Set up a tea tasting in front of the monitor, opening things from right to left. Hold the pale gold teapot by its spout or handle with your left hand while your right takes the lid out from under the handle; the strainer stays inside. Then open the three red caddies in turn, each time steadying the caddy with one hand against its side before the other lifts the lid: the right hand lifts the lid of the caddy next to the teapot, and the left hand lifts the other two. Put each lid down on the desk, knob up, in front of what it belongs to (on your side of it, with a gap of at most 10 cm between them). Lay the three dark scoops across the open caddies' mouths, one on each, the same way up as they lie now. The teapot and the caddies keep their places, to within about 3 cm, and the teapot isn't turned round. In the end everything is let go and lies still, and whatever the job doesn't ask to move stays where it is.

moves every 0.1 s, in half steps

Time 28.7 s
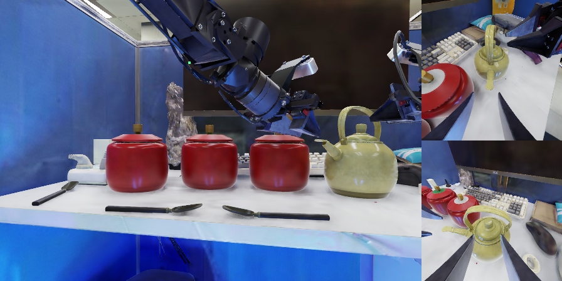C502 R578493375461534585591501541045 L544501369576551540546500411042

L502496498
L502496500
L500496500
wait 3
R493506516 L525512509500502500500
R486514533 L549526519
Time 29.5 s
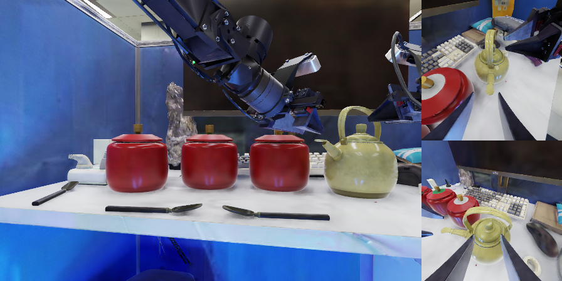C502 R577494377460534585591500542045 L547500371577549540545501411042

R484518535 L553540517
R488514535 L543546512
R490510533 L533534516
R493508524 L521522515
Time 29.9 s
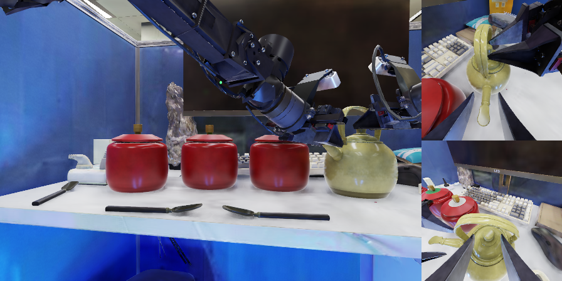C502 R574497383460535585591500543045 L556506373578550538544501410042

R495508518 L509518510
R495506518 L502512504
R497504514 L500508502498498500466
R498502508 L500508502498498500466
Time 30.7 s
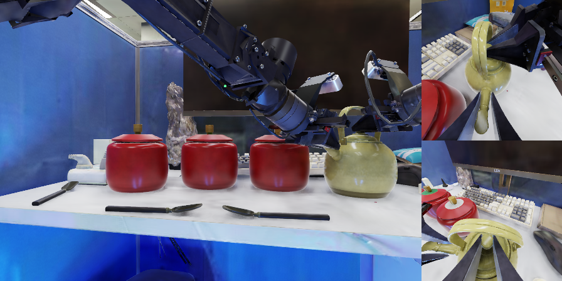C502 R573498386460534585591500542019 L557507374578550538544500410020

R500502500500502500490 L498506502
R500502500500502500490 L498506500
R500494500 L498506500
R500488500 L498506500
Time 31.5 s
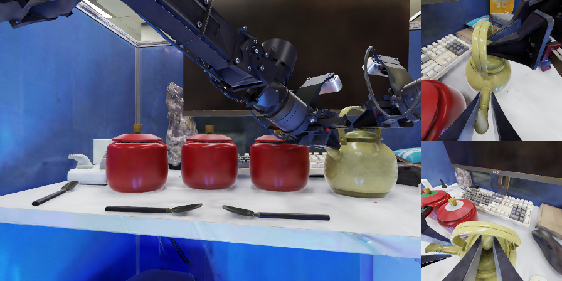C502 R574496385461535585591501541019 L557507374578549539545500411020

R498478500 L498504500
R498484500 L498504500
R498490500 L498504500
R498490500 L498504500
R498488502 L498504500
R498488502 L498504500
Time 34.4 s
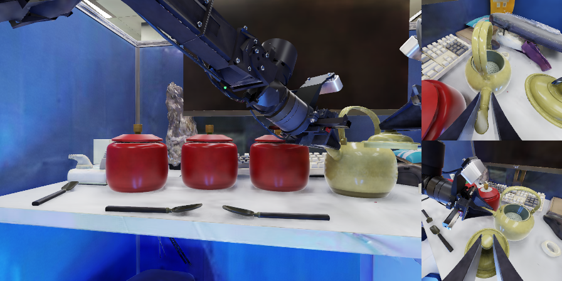C502 R567499354451534580586502552019 L557507374578549539545500411020

R485570479500490498490
R494572492502490500490
R498574496502492500490
R500568498504494498490
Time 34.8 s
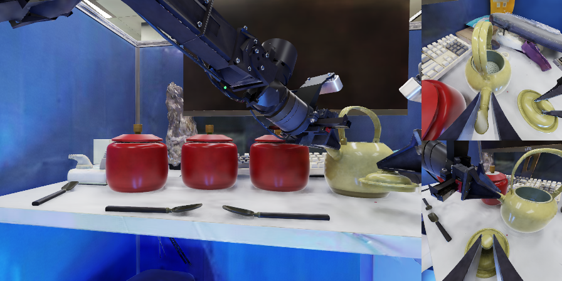C502 R565513352446535577582503557019 L557507374578549539545500411020

R500562500
R500540498
R502522498
R502510498500500500514 L498502500498500502514
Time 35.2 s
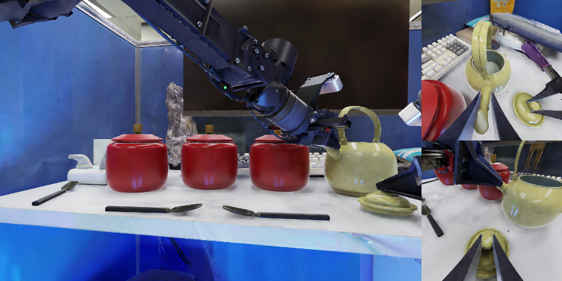C502 R566520353446534577582500557020 L557507374577550539545500411022

R500508496498500500510 L498502500498500502514
R500506496498500500506 L500498500500502500510
R502506496 L516468499507506490500
R502508496 L518460499507506488500
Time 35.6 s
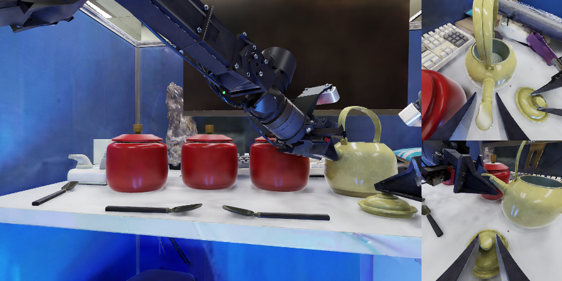C502 R566520353446533577582500557028 L555512375575554539546500411033

R502508494 L514468497506504492500
R502506496 L510476497504502494500
R502476494496498498516 L487470491
R504446492494498498516 L465464482
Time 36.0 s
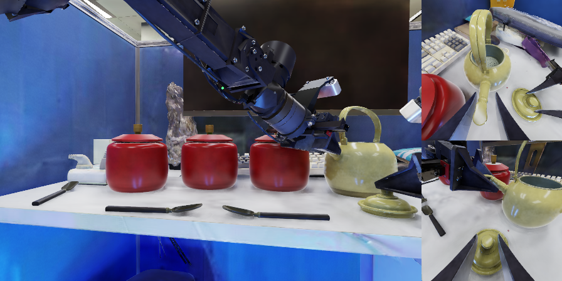C502 R566516352446534577582500558039 L555508372576552538545500411033

R504446492496498498508 L463468486
R498452496492496496500 L461472490504496498500
R494444504490496497500 L455480484502492498500
R492434508492496496500 L453478487504488498500
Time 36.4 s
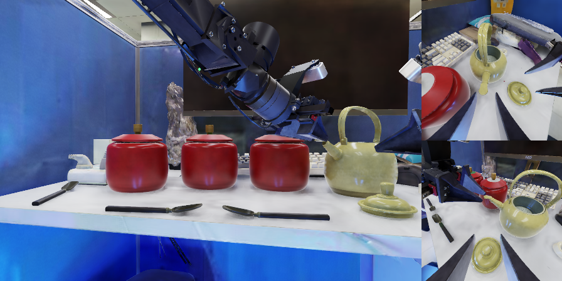C502 R566503353445537575580499559043 L547502368576550540546501411033

R489442513488496495500 L450484505506482494500
R485444519488496495500 L449498519506478492500
R485444521490496495500 L447510525506478492500
R482450529490496495500 L454518533506478492467
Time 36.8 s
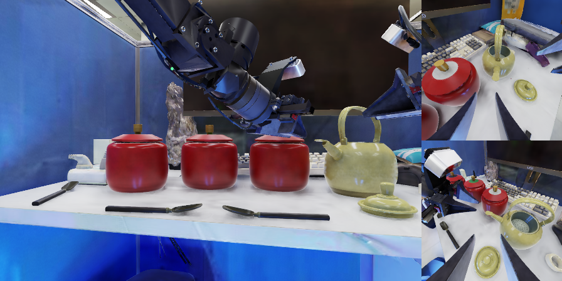C502 R563491358443542571578500562043 L538502370573545551556502417026

R478454539490498495500 L460522538508478492467
R476460543490498495500 L464526540508478492482
R475468547490498495500 L462532538506478492500
R471474554490498495500 L460540538504478494500
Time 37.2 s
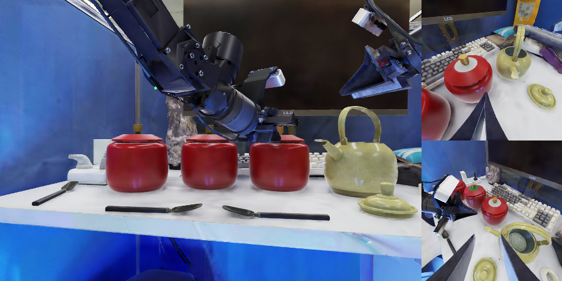C502 R558483367443547567576500565043 L532505377569538562566502425000

R471476554492498494500 L460542536504478494500
R469478556492498494500 L457540520506476494500
R469480560492498494500 L454540503506476492500
R469482558490498495500 L456538494504478492500
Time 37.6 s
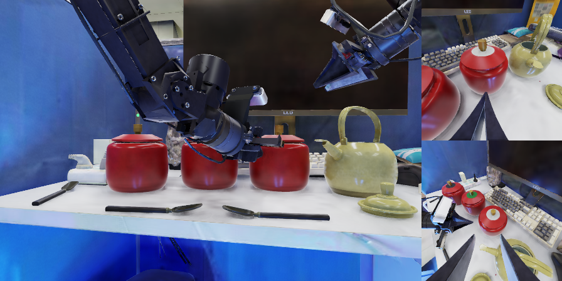C502 R551478379442551563574500568043 L524512379562533572575502434000

R469502556490498495500 L480530509506480492500
R469520554492498494500 L501522526506480492500
R473530550492500494500 L510526528504482494500
R486516529494500496500 L503522516502488496500
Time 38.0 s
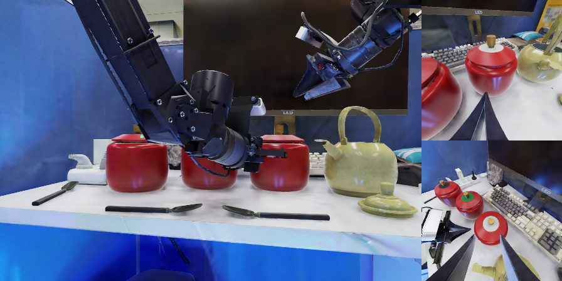C502 R545482389442556559572501569043 L524515382556527579581501442000

R493516516 L499516512500492498500
R497522512498500496500 L499512512
R495528514 L501514512
R495522512498500496500 L498520508
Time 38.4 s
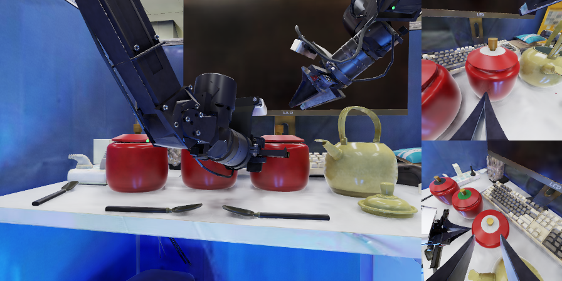C502 R544487391443559557572502570043 L526514384555525580582500443000

R495514512 L496522506
R497510510 L496522506
R496510508502500498500 L496520506
R496510508 L496520506
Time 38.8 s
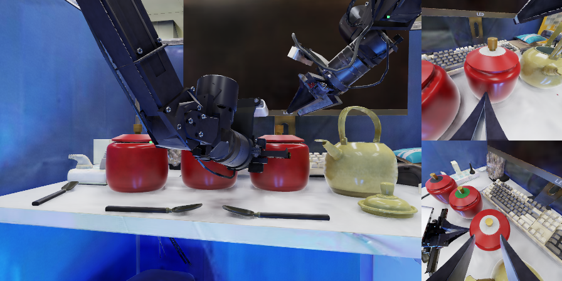C502 R544489393443559557571502570043 L526514385555525580582500443000

R496510508500498496500 L494520506
R496510508 L494522504
R498506504 L494522504
L494520502
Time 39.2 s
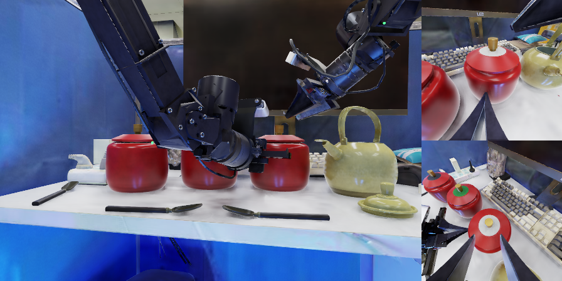C502 R543492393443560556571502571043 L526515385555525580583500444000

L494520502
L494520502
L494520502
L494518500
L494516500
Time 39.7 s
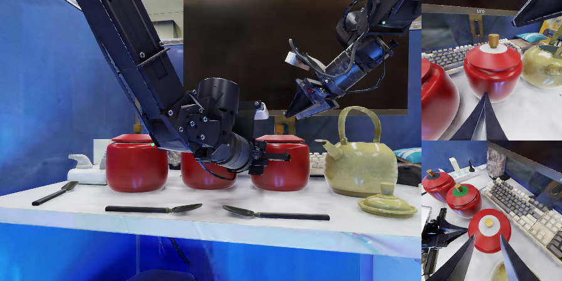C502 R543491394443560556571501571043 L526516385554527580583500444000

L494510500
hold
hold
L502496500
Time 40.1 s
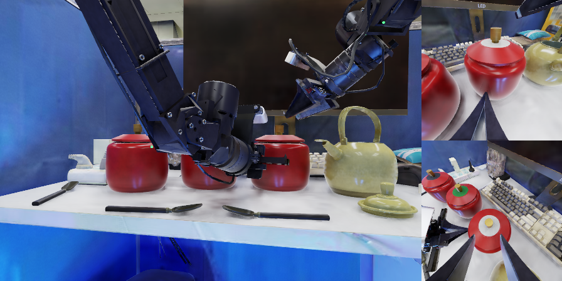C502 R543491394443560556571501570043 L525518386553528580583500445000

L502494500
L502494500
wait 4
R489514517 L502500500
R476528531 L502502502
R470536534 L504502504
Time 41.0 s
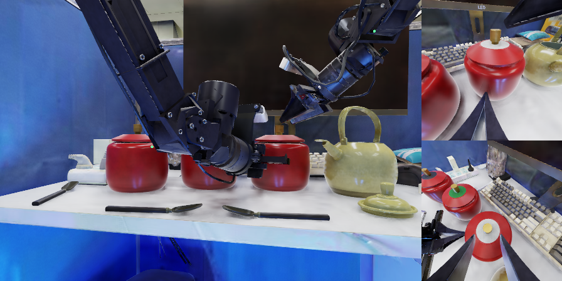C502 R540495397443561555570501571043 L526517386553527580583500444000

R473530527 L504502506
R483516523 L502506504
R489510519 L502506502
R495506512 L502506500
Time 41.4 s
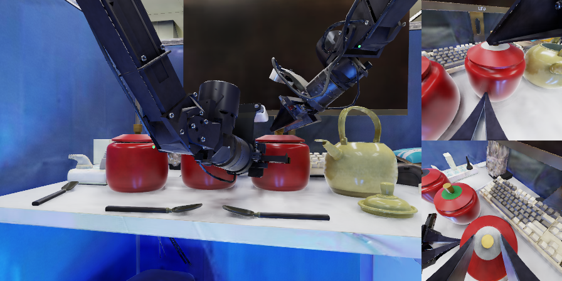C502 R537499401443561555570501571043 L526517386553527580583500445000

R496504506 L502506500
R498500504502502502464 L502506500
R498500504502502502464 L502504500
R500502502500502502479 L502504500
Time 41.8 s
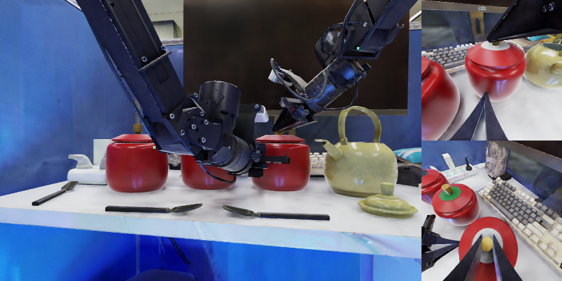C502 R536499401444560556571500571018 L526517386553527581583500445000

R500502500498502502491 L502504498
R500502500500500502491 L500504498
R500502500500500502491
R500492500 L502502500
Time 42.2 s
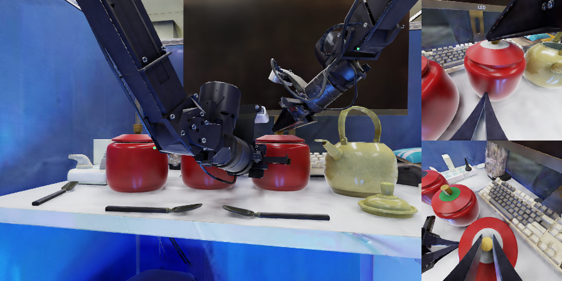C502 R536499402444560557571500570018 L526517386553527580583500445000

R500482500 L502502502
R500472500 L502502504
R500466500 L502502502
R498464500
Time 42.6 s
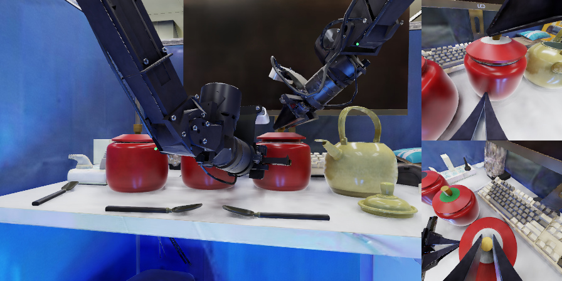C502 R537497401445561556572501570018 L527518387553527580583500445000

R496464500 L502500502
R496462500
R496460500
R496458502506498502490 L500500502
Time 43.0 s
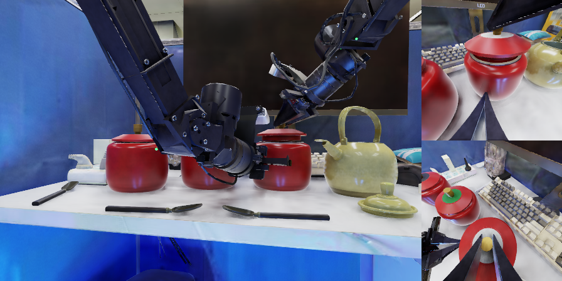C502 R537495401445563555572502569018 L527518387553527580583500445000

R496458502506498502490
R496464502506498504490
R496468504508498504490
R496470504508498502490
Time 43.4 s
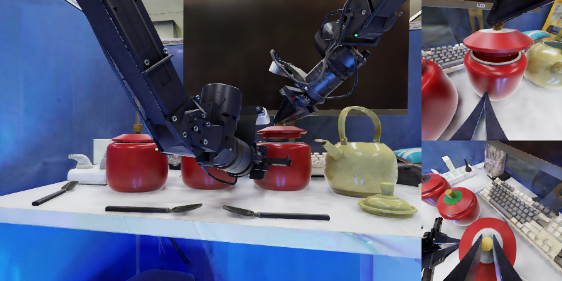C502 R537494401445563555572503569018 L527518387553527580583500445000

R496470504508496502490
R496470504508496502490
R496474502506498502490
R498484502
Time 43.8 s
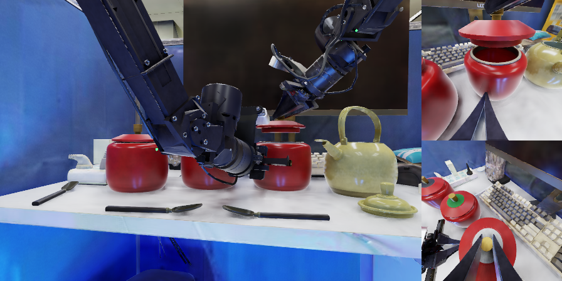C502 R537491401444561556571502570018 L527518387553527580583500445000

R500494502
hold
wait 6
R495488474500502500490 L485486479498506502540
R489478449500504500490 L468474456496510504540
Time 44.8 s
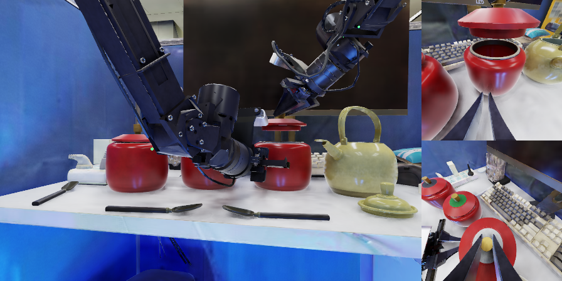C502 R536489398444561556571501570018 L525519384555530578582500443021

R485474443500506500490 L463460452498510504533
R483488443500508500490 L464442468500512504513
R489506439498512500490 L459440476498516506500
R488514435496512500490 L453438481494518508500
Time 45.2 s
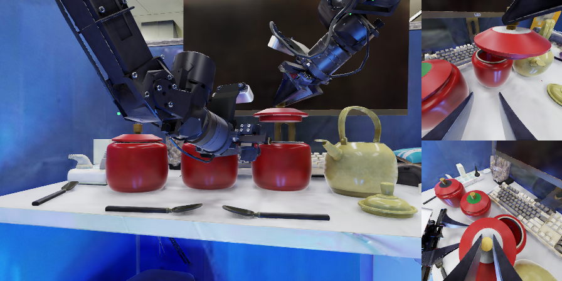C502 R533486386445560558573501568018 L517508378561532573577501436044

R494508458498510500490 L467460486496512506500
R492518464500508500490 L466470496496512506500
R494536456500510498490 L456472504492516508500
R489548445498512498490 L443456515492518508500
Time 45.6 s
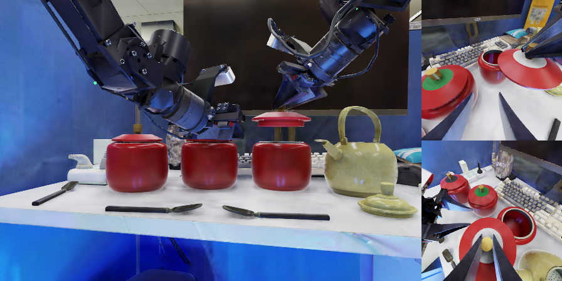C502 R530490376447560560576501565018 L509501379566537566571500429044

R492532464498510500490 L457462512496512506500
R497538480500510500490 L463470512496514506500
R501554482502512498490 L459472516494518508500
R497572474498512498490 L446462529494518508500
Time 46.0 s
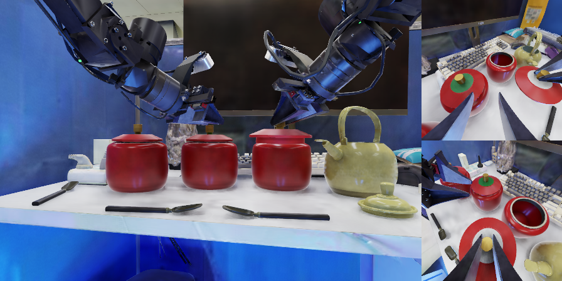C502 R529498369450560562578501562018 L500494384570540559564500424044

R499552482498510500490 L459472518496512506500
R502550498502510500490 L473494525496516506500
R504562506502510500490 L480510541494520508500
R504582502498510498490 L469516558492520508500
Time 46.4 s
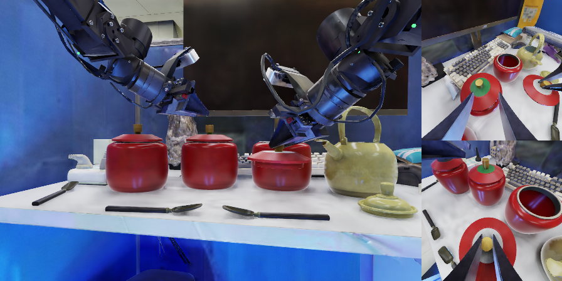C502 R528508368451559564580501560018 L494491394574543552557501418044

R506560500498508498490 L476520533492512508500
R506552502500506498490 L492514502494508504500
R504558506 L509502487498506502500
R506556502498506498490 L508498492
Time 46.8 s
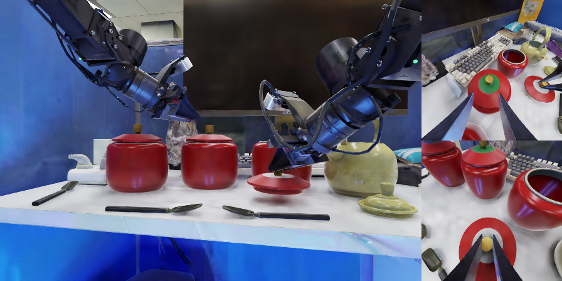C502 R528517368452560565581501559018 L491493396574546548554500416044

R506538498498506498490 L504500494
R504516502500504498514 L502500496
R504514500498504498511 L502498496
R506518498496504498507 L502498496
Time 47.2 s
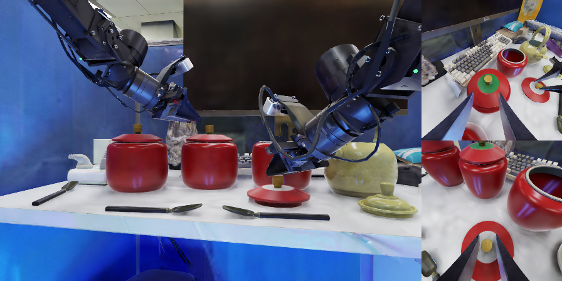C502 R528517369452558566581500558028 L492494396574547548554500416044

R508524492494504496500
R508524492492504496500
R508526492492504496500
R507494488498506500500
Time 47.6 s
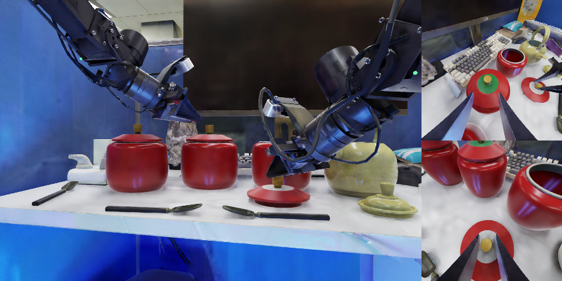C502 R528519368453559566582501557028 L492494396575547548554500416044

R503456488506506504500
R500444494510504505500
R470466502514506507472
R444490503515508509472
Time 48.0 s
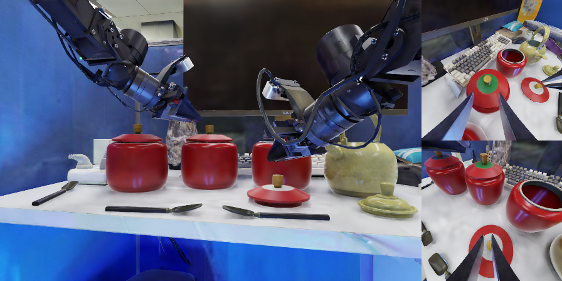C502 R525511367453552571583500555007 L492493396575547548554500416044

R434492506517508511487
R450494533519510513500
R461498558521512513500
R469496560521512513500
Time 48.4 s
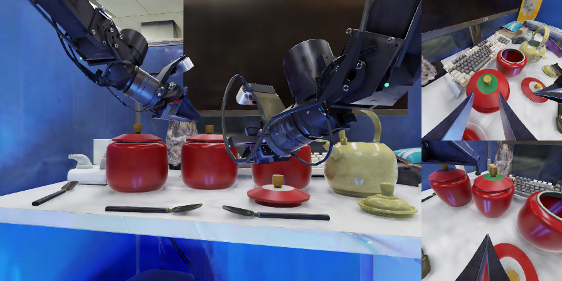C502 R514512373453540578586500552000 L492493396575547548554500416044

R477494555521510511500
R483496551517508511500
R488500545515506509500
R490500537512506507500
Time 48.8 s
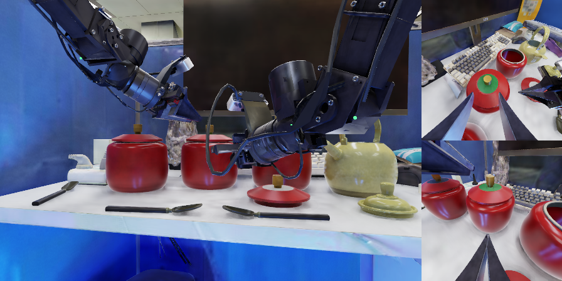C502 R510513382453530583587500549000 L492493396575547548554500416044

R494498530510506505500
R497496518506504504500
R497498514
R495500514
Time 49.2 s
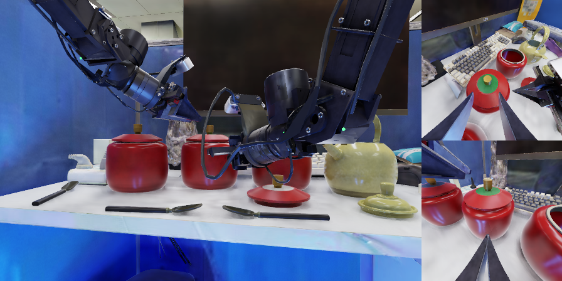C502 R509513385454526585588500548000 L492493396575547548554500416044

R495502514
R495504514
R495506514
R497508512
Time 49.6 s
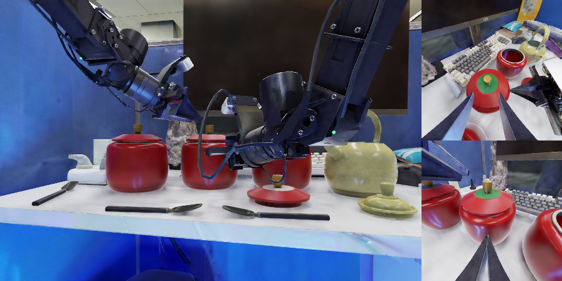C502 R508513388454525585588500547000 L492493396575547548554500416044

R498506506
R500504502
R500504502
R500504502
hold
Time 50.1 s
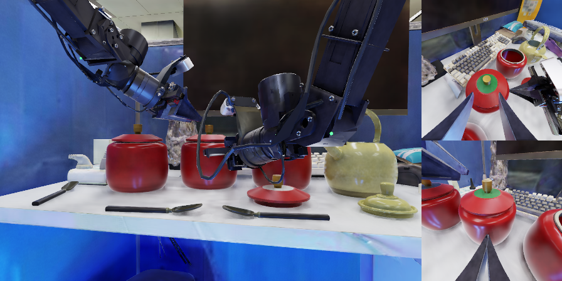C502 R508513388454526585588500547000 L492493396575547548554500416044

hold
hold
L519510515
R500502502 L538522528
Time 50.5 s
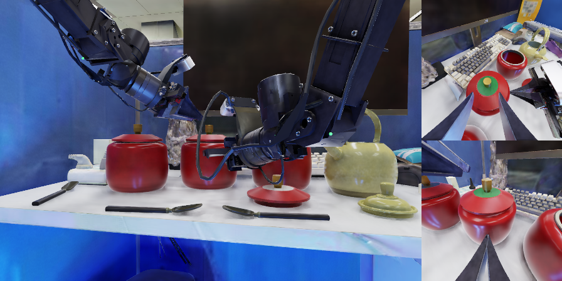C502 R508514389454526585588500547000 L494493398575546548553501415044

R500504502 L544530528
L537536524
L523526521
L517520517
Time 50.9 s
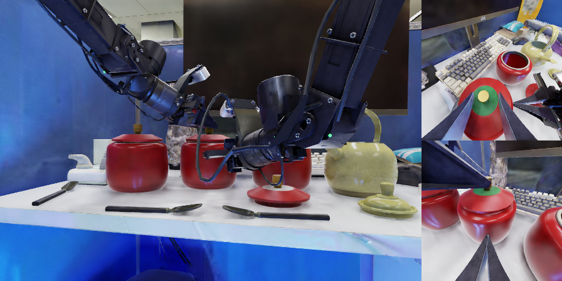C502 R508514389455526585588500547000 L501497401575546547552501415044

L509516512
L504512508
L500510506498498500463
L498510506498496500463
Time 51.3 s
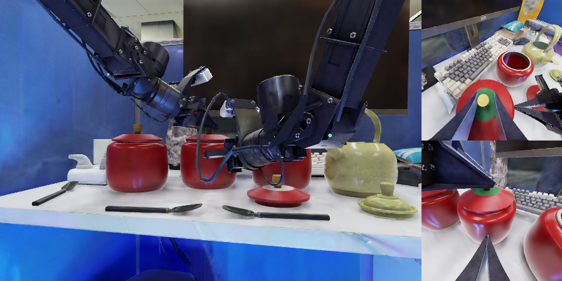C502 R508514389455526585588500547000 L501498402575546547553501415024

L500510504498498500478
L500512502498498500491
L500510502498498500491
L500510502498498500491
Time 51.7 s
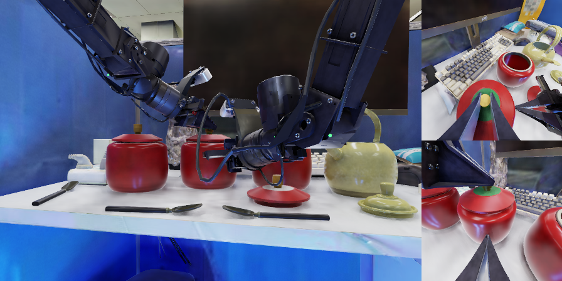C502 R508514389455526585588500547000 L501498402575545548553501415018

R500500502 L500500502
R498500504 L498488502
R498500504 L498480502
R498502504 L498474500
